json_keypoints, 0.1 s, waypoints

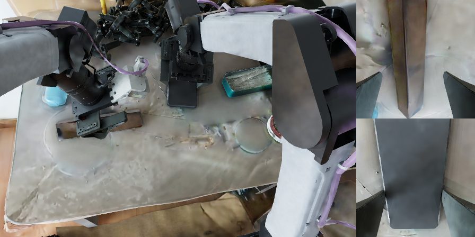R 434 -168 17, 39 -10 -92, -24 -97 0, 79. L 349 50 41, -3 -39 -92, -100 0 3, 87. Camera 60 1 563, 43 -21 -88, -23 -97 12
{"right": {"points": [387.8, -156.2, 126.6, 446.5, -120.5, 16.6, 422.4, -216.1, 16.9]}, "left": {"points": [353.0, 97.3, 151.5, 296.0, 49.9, 43.1, 402.6, 50.0, 39.5]}}

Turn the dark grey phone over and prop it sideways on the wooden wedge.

{"right": {"points": [386.9, -155.9, 126.2, 444.5, -129.3, 16.7, 424.4, -207.1, 16.8]}, "left": {"points": [361.3, 105.8, 180.6, 303.2, 43.4, 80.8, 409.2, 50.5, 71.6]}}
